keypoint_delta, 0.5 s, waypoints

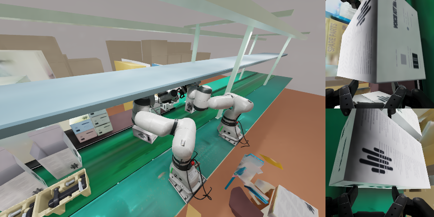R 187 596 1284, -73 67 12, -46 -63 63, 71. L 60 593 1186, -14 58 80, 36 78 -50, 70. Camera 790, 0 53 85, 100 -1 0

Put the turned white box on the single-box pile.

R440502552494493488494497478 L481499563501494505500501498
